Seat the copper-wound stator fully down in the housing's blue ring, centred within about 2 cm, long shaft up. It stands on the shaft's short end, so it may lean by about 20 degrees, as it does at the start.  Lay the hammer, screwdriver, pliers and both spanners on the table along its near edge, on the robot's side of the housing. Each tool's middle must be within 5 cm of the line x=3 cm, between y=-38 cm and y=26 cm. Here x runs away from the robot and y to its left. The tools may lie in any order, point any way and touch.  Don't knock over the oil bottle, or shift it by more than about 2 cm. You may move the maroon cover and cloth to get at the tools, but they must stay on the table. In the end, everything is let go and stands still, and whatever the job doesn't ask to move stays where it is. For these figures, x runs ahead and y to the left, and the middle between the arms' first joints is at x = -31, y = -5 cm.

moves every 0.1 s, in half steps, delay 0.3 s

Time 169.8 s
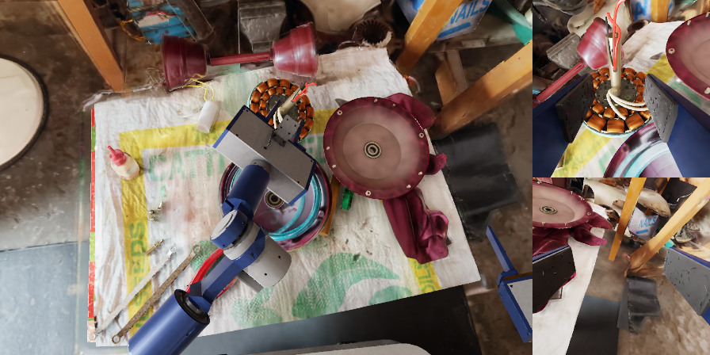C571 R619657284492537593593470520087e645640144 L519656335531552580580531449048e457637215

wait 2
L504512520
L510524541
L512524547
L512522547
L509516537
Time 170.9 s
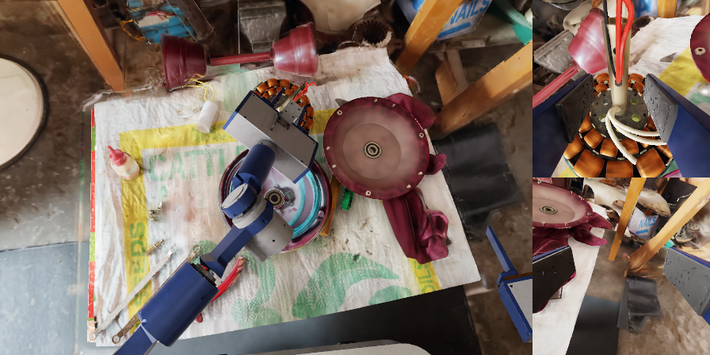C571 R619657284492537593593470520087e645640144 L521663347531552580580531449048e461628223

L502500502500500498460
L500500500500500500474
L500500500500500500486
L500500500500500500487
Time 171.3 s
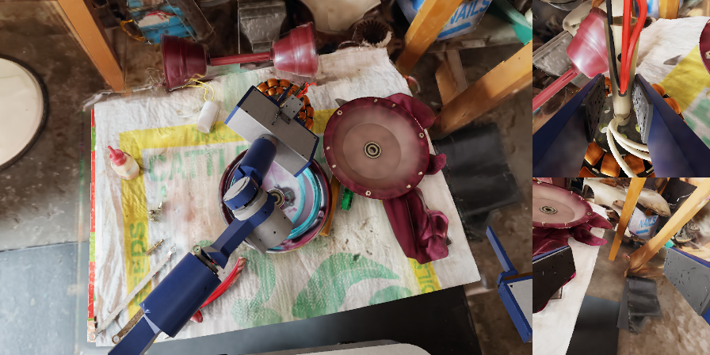C571 R619657284492537593593470520087e645640144 L522664349531551580581530449020e462626225

L500500500500502500487
hold
hold
hold
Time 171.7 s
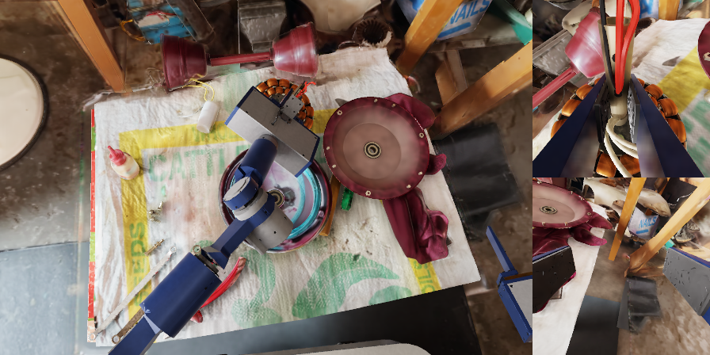C571 R619657284492537593593470520087e645640144 L522664349532551580581530449014e462626225

hold
L498472500500500498490
L494444501501498494490
L484416497496500474490
L476388494496502453490
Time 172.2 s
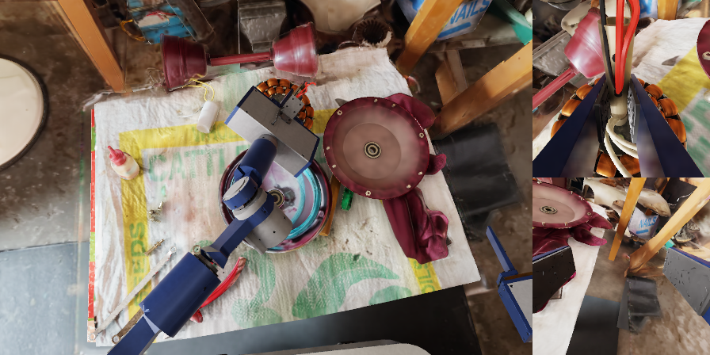C571 R619657284492537593593470520087e645640144 L522664349532552579581529449014e461626225

L480416452499502464490
L488456409500500482490
L498486385499500488490
L501492382501500490490
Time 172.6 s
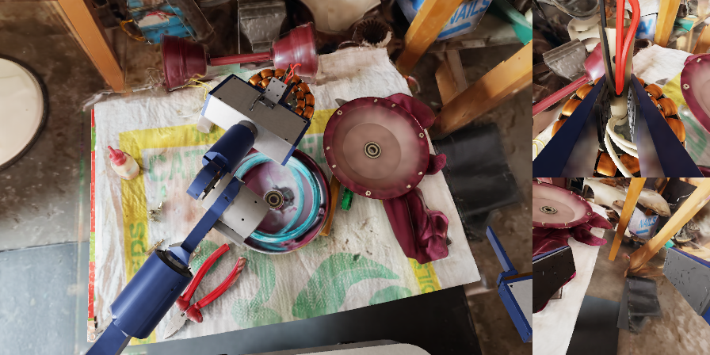C571 R619657284492537593593470520087e645640144 L517649346541548578585510449014e455630222

L499500383501500492490
L498508385501502492490
L496516409
L494522431
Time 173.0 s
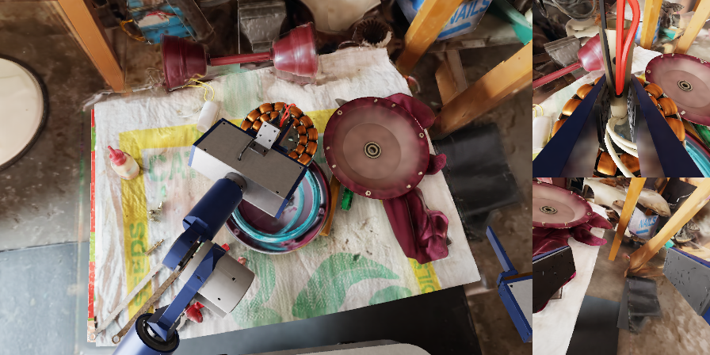C571 R619657284492537593593470520087e645640144 L516646323544546577586502449014e453644206

L494518453
L499512468
L501500486
L502492498
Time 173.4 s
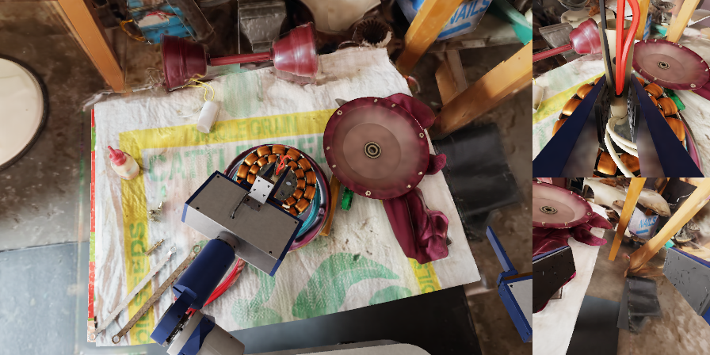C571 R619657284492537593593470520087e645640144 L514651305546545576586500449014e451651190

L502488502
L502488502
L502492502
L500496502
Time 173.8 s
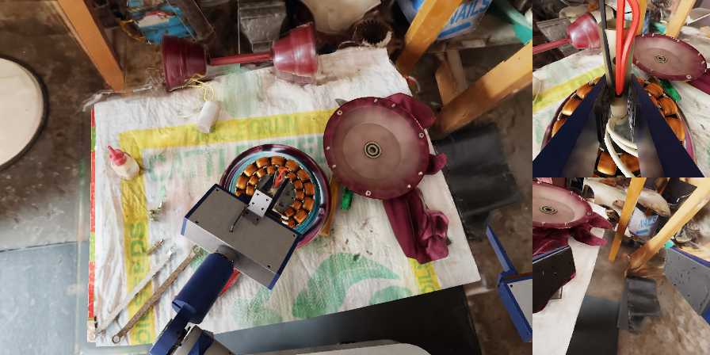C571 R619657284492537593593470520087e645640144 L514653301546545576586500448014e450652186

hold
hold
hold
L500510500
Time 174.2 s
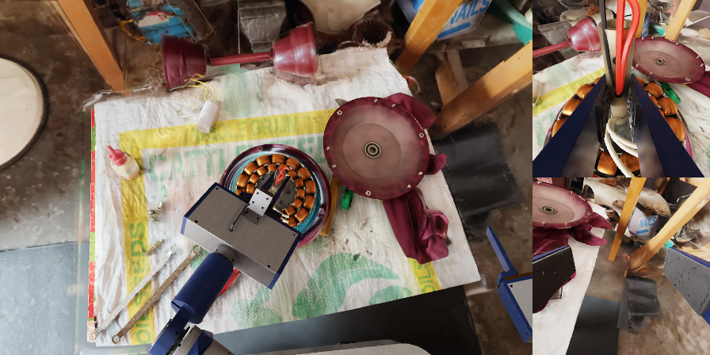C571 R619657284492537593593470520087e645640144 L514652302546544577586500448014e450652186

L500520500
L500526500
L500526500
L500524500
L500524500
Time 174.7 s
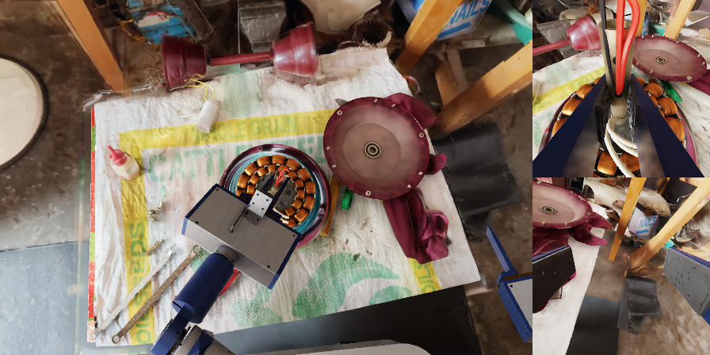C571 R619657284492537593593470520087e645640144 L515654302547544577586500448014e450653185

L500526500
L500524500
L500520498
L500518498
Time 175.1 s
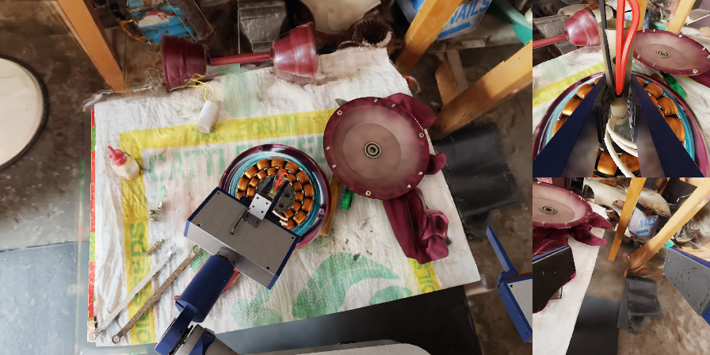C571 R619657284492537593593470520087e645640144 L515659302547544577585501448014e449653183

L500510500
L498506500
L498506498
L500506498
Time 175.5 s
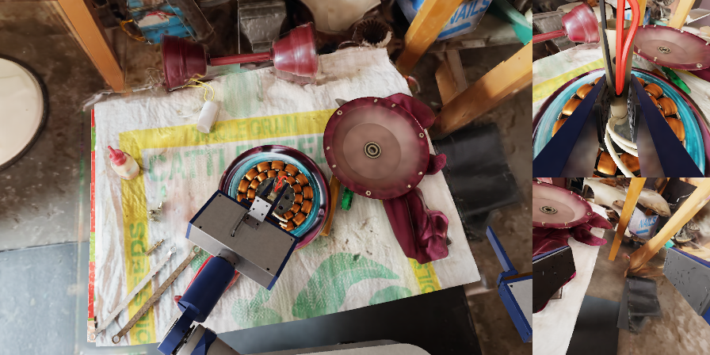C571 R619657284492537593593470520087e645640144 L515662302547543577585501448014e448654182

L500504498
L498504498
L498504500
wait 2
L500502500498498500527
L500502500498498500527
L500502498500500500513
L500504498
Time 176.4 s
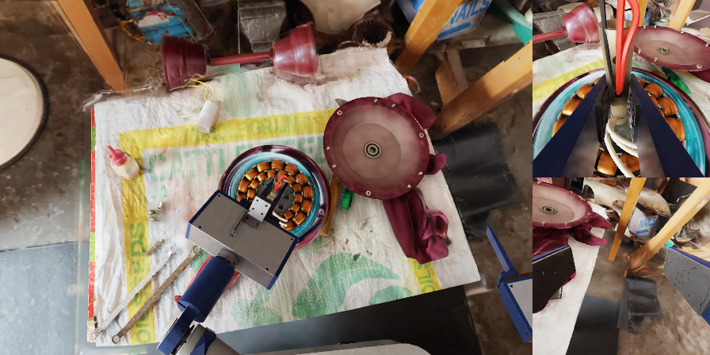C571 R619657284492537593593470520087e645640144 L515662302547543577586500448020e448654182

hold
hold
R472504503484492501500 L482490472
R443510507466484501500 L465478445
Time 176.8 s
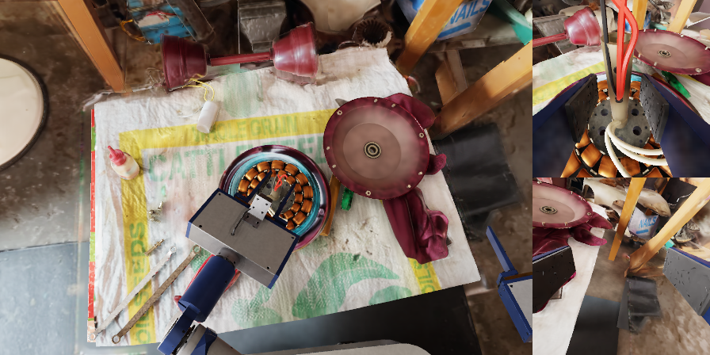C571 R619657284492537593593470520087e646641147 L515661303547542578586500449040e448654181

R419508513454476502500 L436478432500496500500
R402510515446472501500 L414478430500492500500
R400512517444470501500e462522740 L397488444498486500500
R400514517444472501500 L387496462498480500500
R406516516448494501483 L382498467500480500506
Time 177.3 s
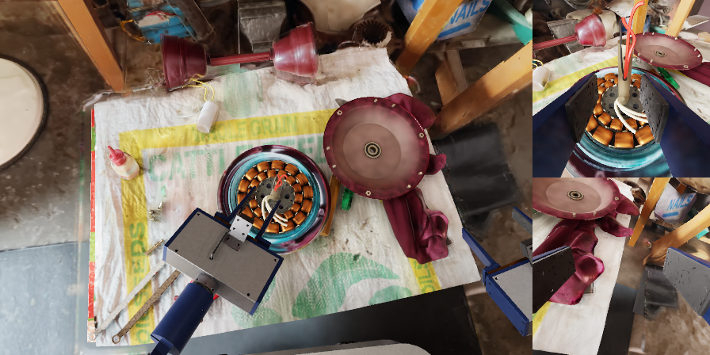C571 R605660285480562576590480539087e647648170 L505655292545541579587500450040e443655172

R416518516454514498483 L382498467500480500506
R422522513460534494466 L382498469500480500505
R429522512465550491471 L382498469500480500500
R431526508465552489472 L382498467500480500500
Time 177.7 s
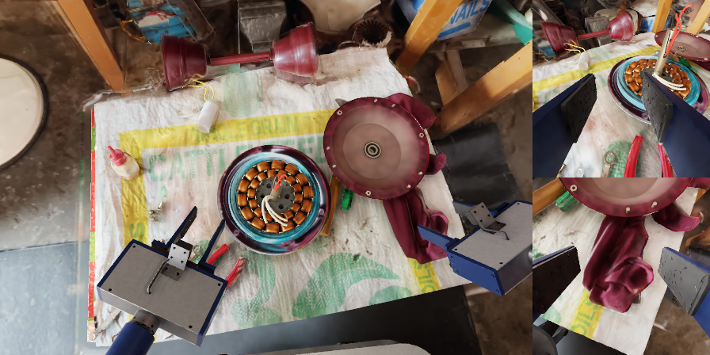C571 R585665287473586543585500552074e633648212 L481653283535541584593500462044e436655157

R433528508467550489480 L382498467500480500500
R445522507473540491492 L384498469500480500500e446476449
R457518504478530494500 L384496469500480500500e440472450
R472514503486522495500 L398496473500484502500
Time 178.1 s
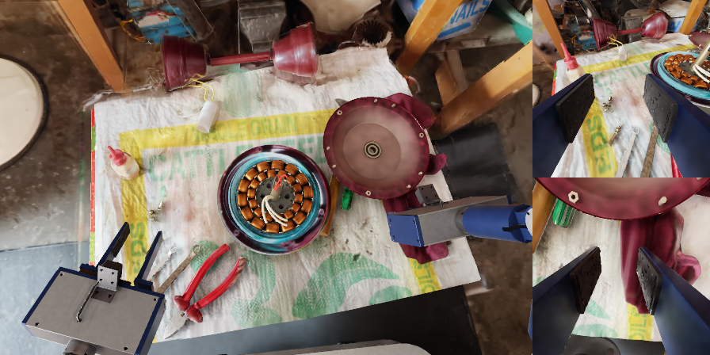C571 R571671290492597523598504518031e609641226 L455652277521541589597500477048e429652144

R478508502490516497500 L414498476498486502500
R486504501494508499500 L437500482498490500500
R496500502 L455500488500494500500
L478500494
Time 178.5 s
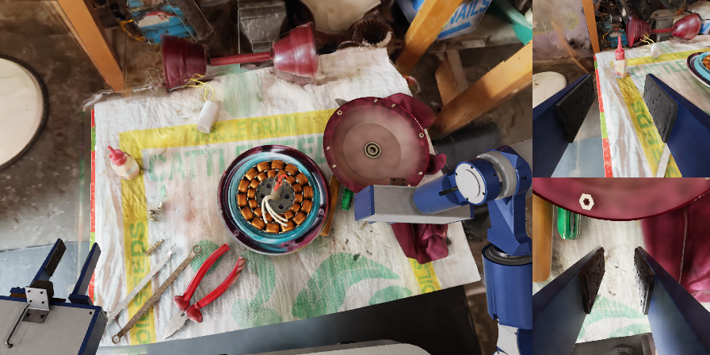C571 R563674290500600510600500496027e596634231 L432651271509541591600500491048e419647135

L496500498
hold
hold
hold
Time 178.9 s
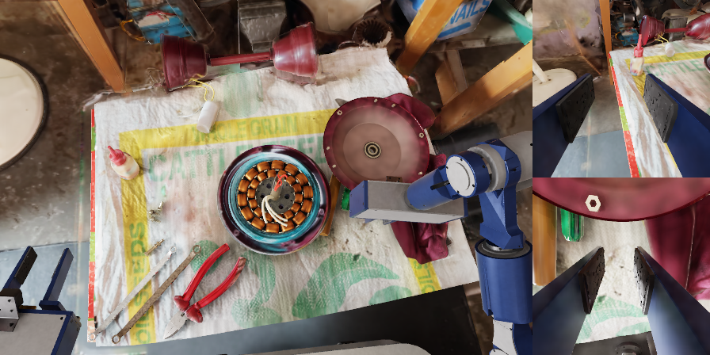C571 R562675290501600508600500494027e594633232 L424651269505541591600500495048e416644131

R500502518
R501502536
R500500544504500500500
R502498548
R503498553506500499500
R503498556508502499500
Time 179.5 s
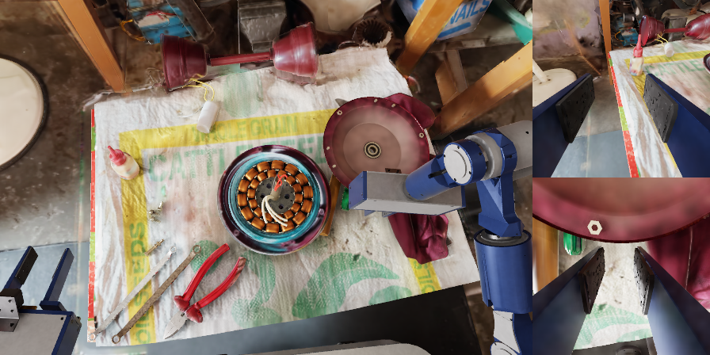C571 R562675295501600508600500494027e594630235 L424651269505541591600500495048e416644131

R503498556508500499500
R505498557508500499500
R505498557508500501500
R503498556508500501500
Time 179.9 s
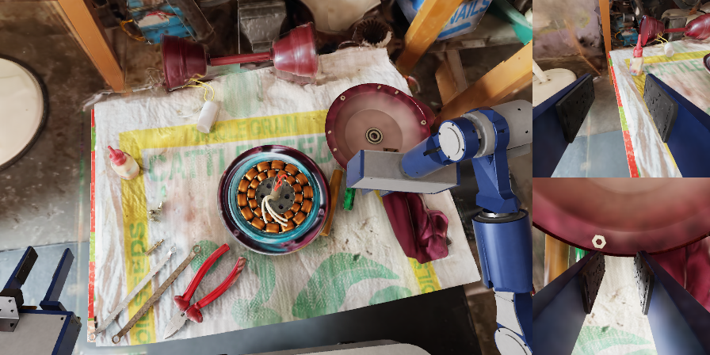C571 R562675306501599513600500494027e593626239 L424651269505541591600500495048e416644131

R505496557508500499500
R505496557508500499500
R503498556510500499500
R505498557508500501500
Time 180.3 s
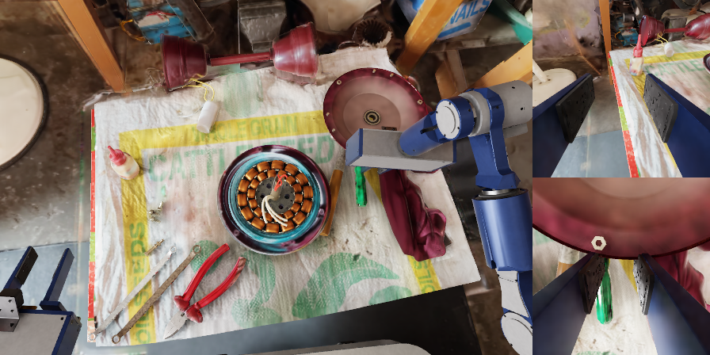C571 R562675318501598518600500494027e593621244 L424651269505541591600500495048e416644131

R504498547506500501500
R502496540506502499500
R502500520
R501498506
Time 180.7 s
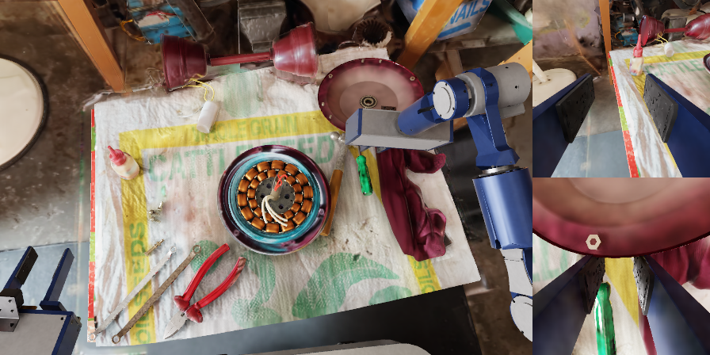C571 R563675329501597524600500494027e593615248 L424651269505541591600500495048e416644131

hold
hold
hold
hold
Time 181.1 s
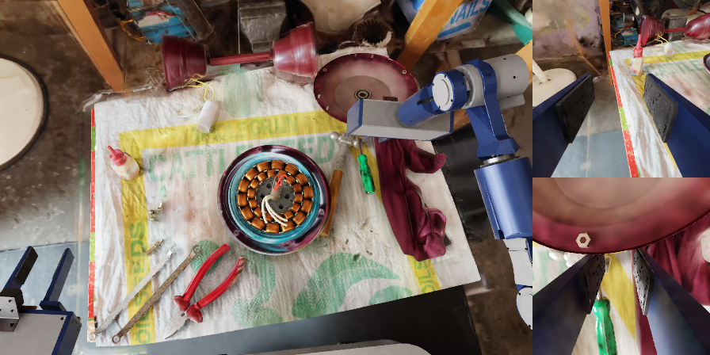C571 R564674333502596527600499493027e593612250 L424651269505541591600500495048e416644131

R484486478494508501500
R470474457488516503500
R462468452488516505491
R466470453488518503491
R471476461490514501500
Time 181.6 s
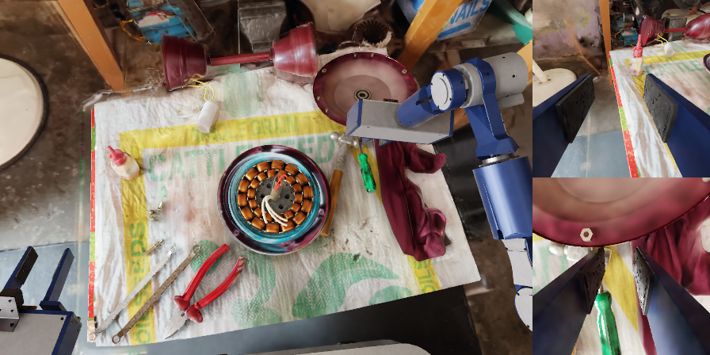C571 R563673330503597523599499489027e591611250 L424651269505541591600500495048e416644131

R478480472492510501500
R489490487496504502500
R496498498
hold
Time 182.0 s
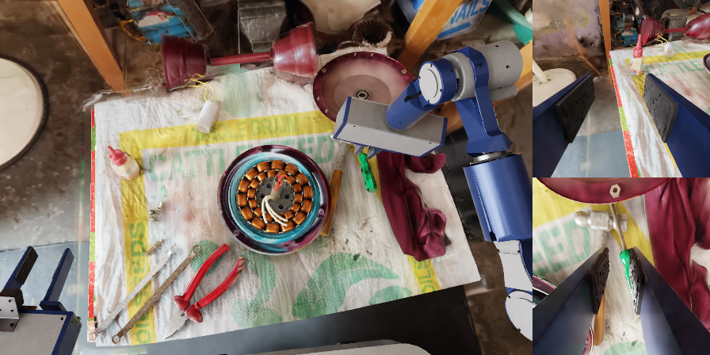C571 R556667321503599515597500477019e586608249 L424651269505541591600500495048e416644131

hold
R507500491492484499513
R514500481486468501513
R518502480482460500513
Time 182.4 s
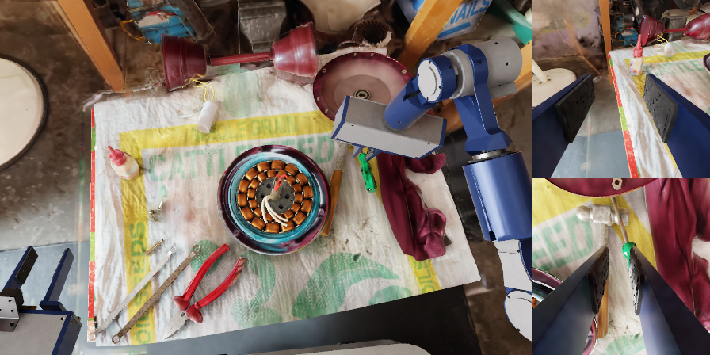C571 R555666320503599514597500476019e586606249 L424651269505541591600500495048e416644131

R516504477480454500509
R511518485488472501500
R507534493496494502500
R504534496
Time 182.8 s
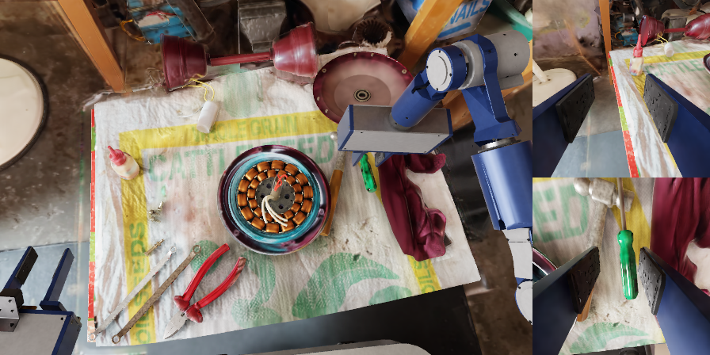C571 R557667316501600503600499502038e588604251 L424651269505541591600500495048e416644131

R502526498
R500518500
R500514500
R500508500500500500460
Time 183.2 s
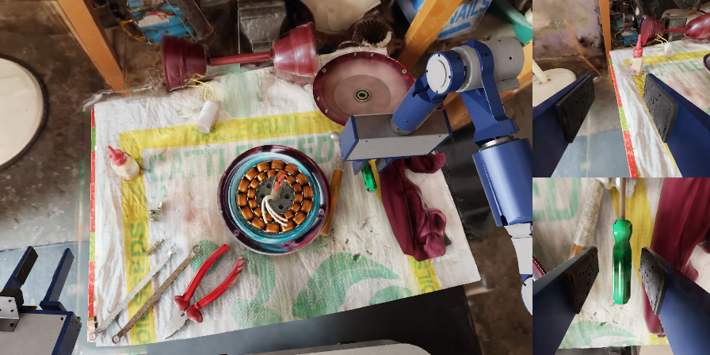C571 R559672315500600499600500510039e589604252 L424651269505541591600500495048e416644131

R500502500500498500460
R500500500500498500480
R500500500500500500480
R500500500500500500480
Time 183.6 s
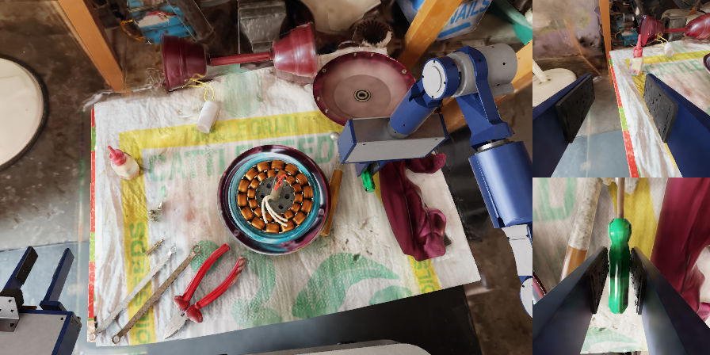C571 R559675315500600499600500510020e590605252 L424651269505541591600500495048e416644131

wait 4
R503492472
R505484444
R504482430
R507478428
R513476419502492500490
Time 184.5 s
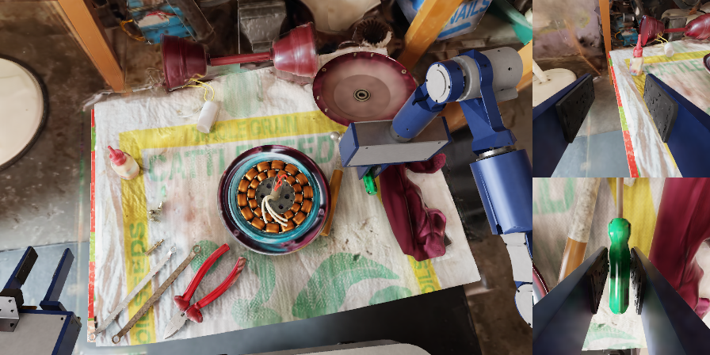C571 R559673311500600499599500510020e590610249 L424651269505541591600500495048e416644131

R520472413502484502490
R526484430504460504490
R533496451505438507490
R538502457505434509490
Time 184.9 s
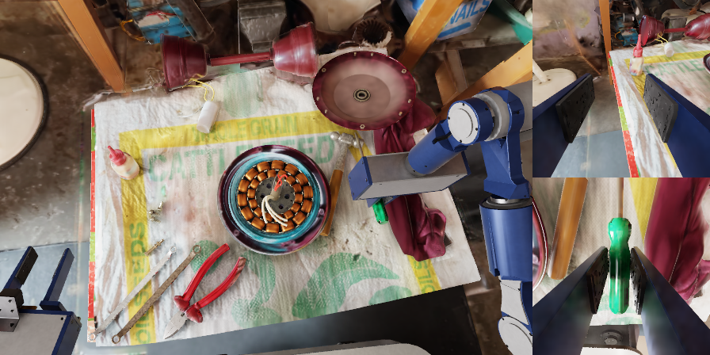C571 R561668295499600500599501514020e594624241 L424651269505541591600500495048e416644131

R538502457507432509490
R538502457507432509490
R538502457505432507490
R540502457505432507490
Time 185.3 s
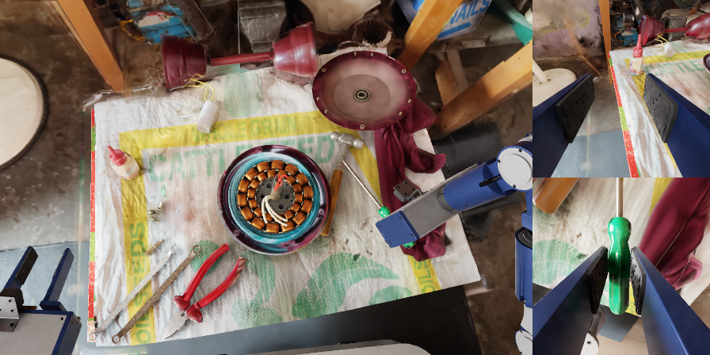C571 R569666283492600503578505562020e608633236 L424651269505541591600500495048e416644131

R540500457507434509490
R538500457507434509490
R538502457505432509490
R536510461505434509490
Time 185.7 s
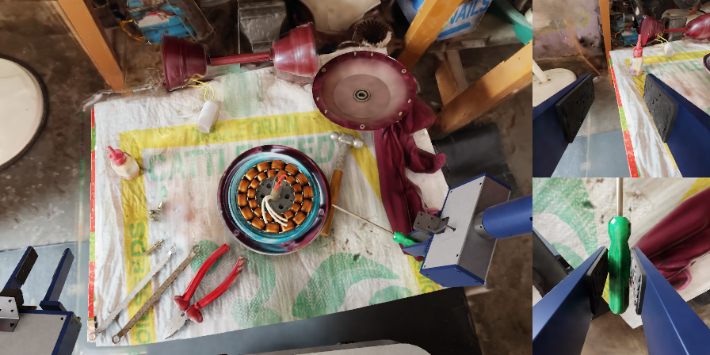C571 R576666275485599501542505591020e621637234 L424651269505541591600500495048e416644131

R531518467505438507490
R520544478504466502490
R511566489500494500490
R507558495
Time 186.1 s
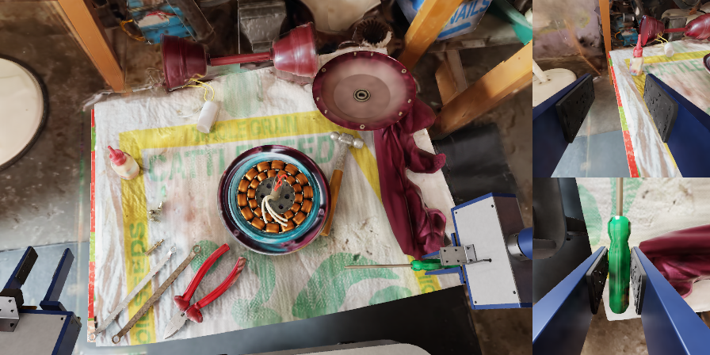C571 R583668266479598497491502600020e636638229 L424651269505541591600500495048e416644131

R504540498
R500526500
R500520498
R500510500500500500514
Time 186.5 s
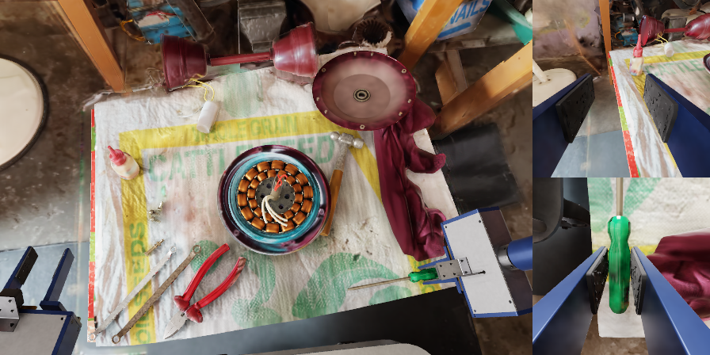C571 R585679264478597495482501598020e642640223 L424651269505541591600500495048e416644131

R500504500500500500513
R500500500500502500506
hold
hold
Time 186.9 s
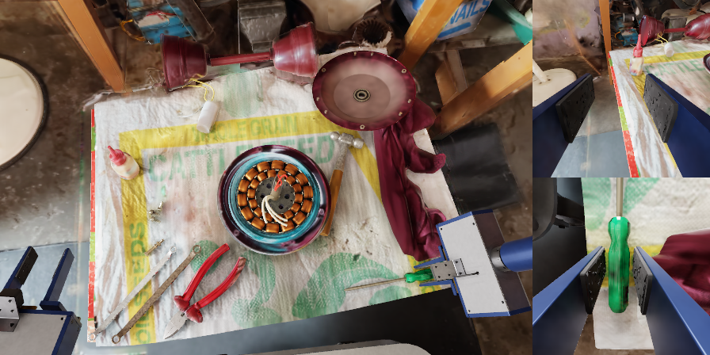C571 R585682264478597495482501598029e642641221 L424651269505541591600500495048e416644131

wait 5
R498464504
R493428509
R479440536500530500500
R463466555498562498500
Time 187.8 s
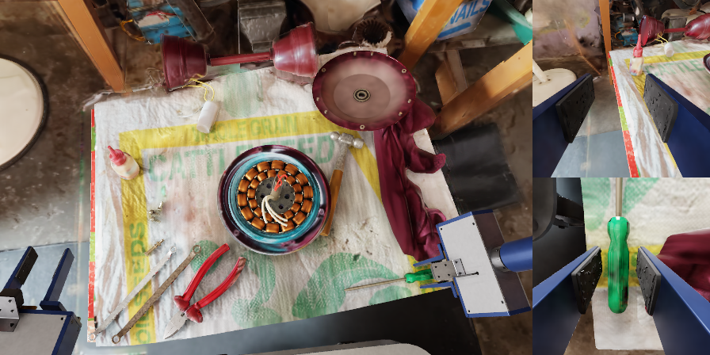C571 R585681264479598495483501598033e641641222 L424651269505541591600500495048e416644131

R452484566498572498500
R447492572498572498500
R447494573498572498500
R445494573498574498500
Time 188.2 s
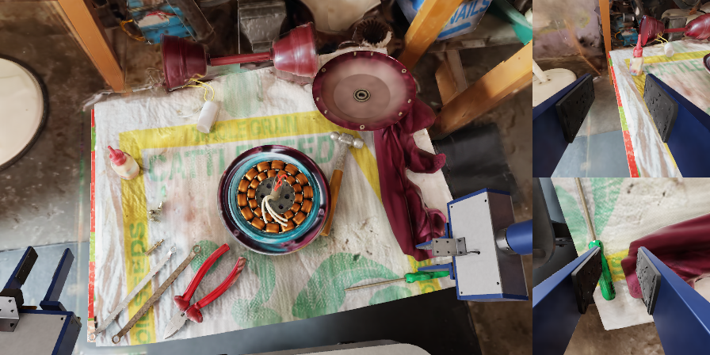C571 R580671272480598501514502599033e632638229 L424651269505541591600500495048e416644131

R445494573498574498500
R445494573498572498500
R447494573498572498500
R445494573498574500500
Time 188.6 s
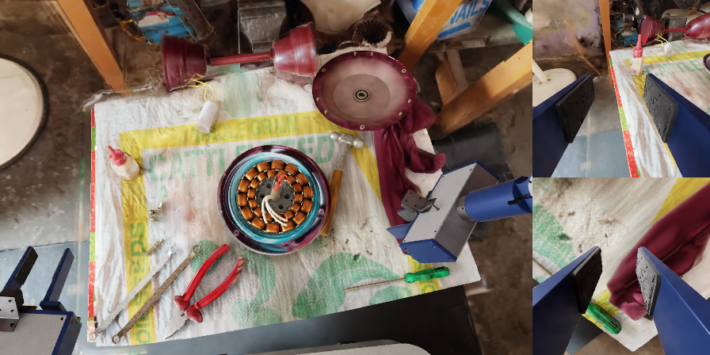C571 R570670288485598509565503576033e614636234 L424651269505541591600500495048e416644131

R445494573498574498500
R445494571498572498500
R452492564498564498500
R457492556498556498500
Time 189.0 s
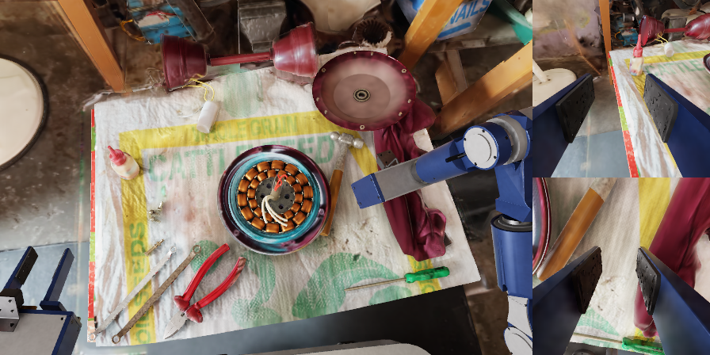C571 R559670303494599514596502528033e596626239 L424651269505541591600500495048e416644131

R468494541498540500500
R477494528500526500500
R489496515500514498500
R498496504
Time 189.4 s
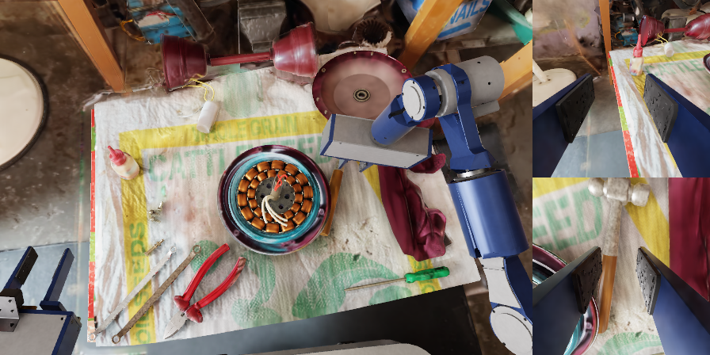C571 R549669316502599513598500482033e582610246 L424651269505541591600500495048e416644131

hold
hold
hold
hold
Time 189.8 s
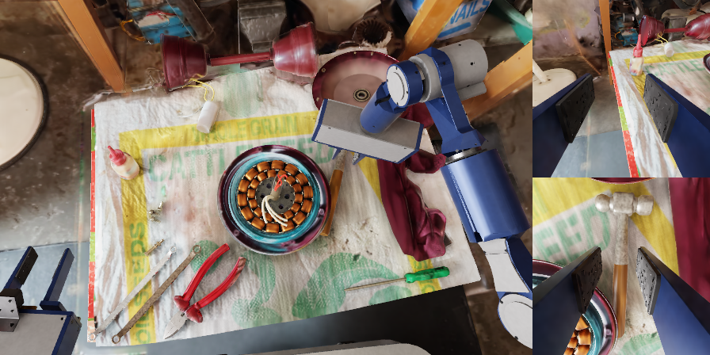C571 R547668319504599513596500474033e580602248 L424651269505541591600500495048e416644131

R502524504
R503548506
R504550504
R504544504
R504532504
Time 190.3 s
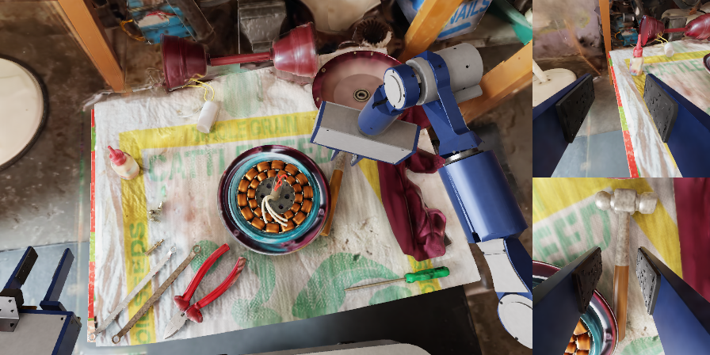C571 R547671319504599513597500474033e580602248 L424651269505541591600500495048e416644131

R504524502
R502516502
R502512502
R500506502500500502467
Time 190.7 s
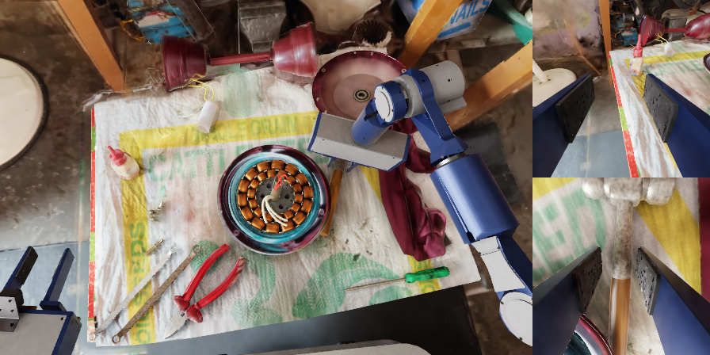C571 R547680320504599513597500474033e581602249 L424651269505541591600500495048e416644131

R500502500500500502467
R500500500500500500483
R500500500500500500483
R500500500500498500483
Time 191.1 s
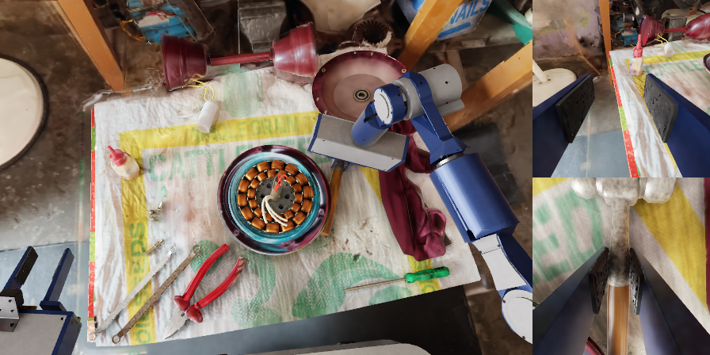C571 R548682320503599513597500474018e581602249 L424651269505541591600500495048e416644131

hold
hold
hold
hold
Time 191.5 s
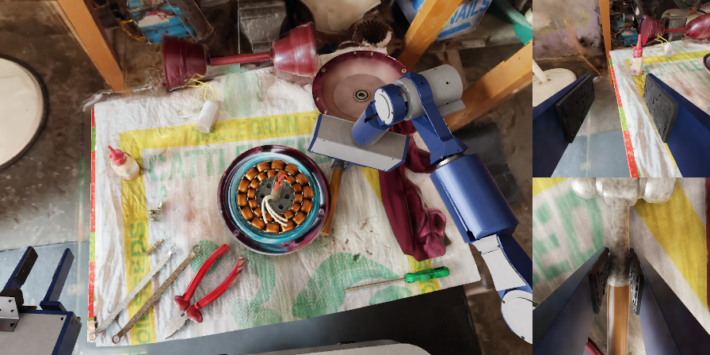C571 R548682320503599513597500474018e581604248 L424651269505541591600500495048e416644131

R514494477
R528490454
R522472438
R510446435
R519460419500524500490
R533482405500548498490
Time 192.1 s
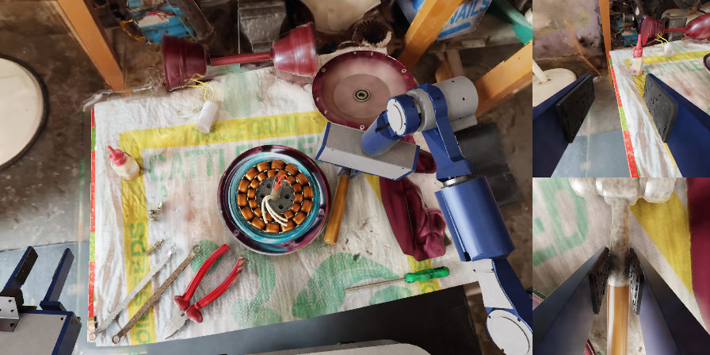C571 R552680314503599513597500474018e582614243 L424651269505541591600500495048e416644131

R508498394498552498490
R474502391500552500490
R462500390500550502490
R466502392500550500490
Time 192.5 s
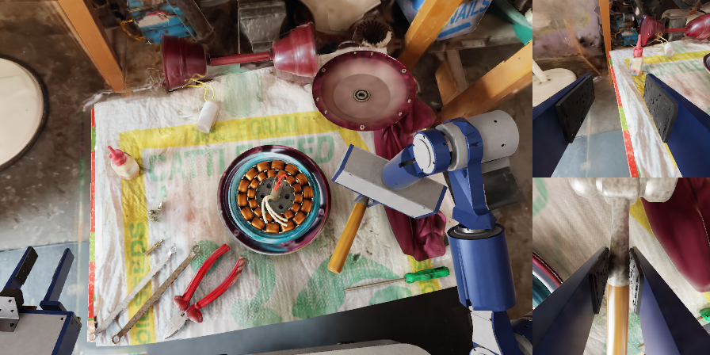C571 R556673294508599511585499448018e581627230 L424651269505541591600500495048e416644131

R473516419500538500490
R481530444500524500490
R491534471500512500490
R497532490
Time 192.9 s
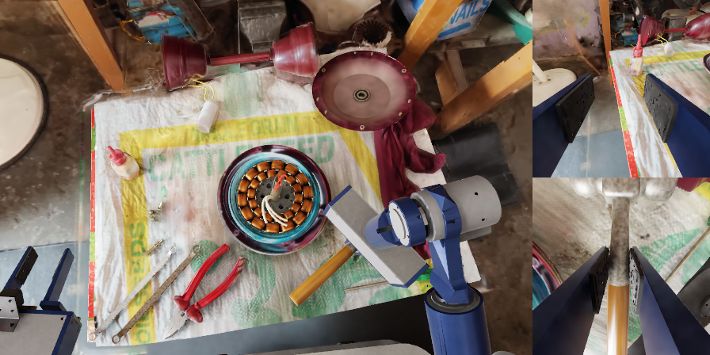C571 R549673275511599509564500423018e574632217 L424651269505541591600500495048e416644131

R500524500
R500518500
R500510500500500500514
R500502500500500500513
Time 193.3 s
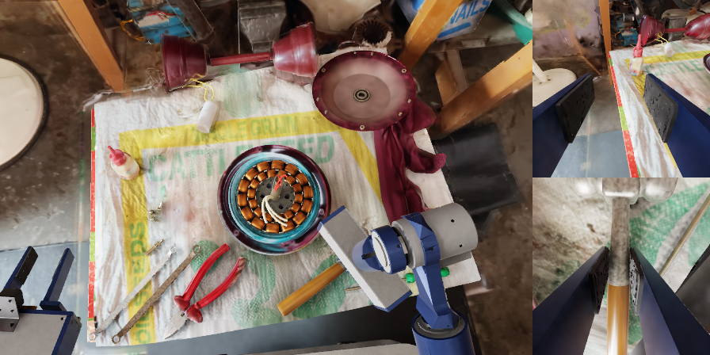C571 R547679269512599508558500418018e573634210 L424651269505541591600500495048e416644131

R500500500500500500506
hold
hold
hold
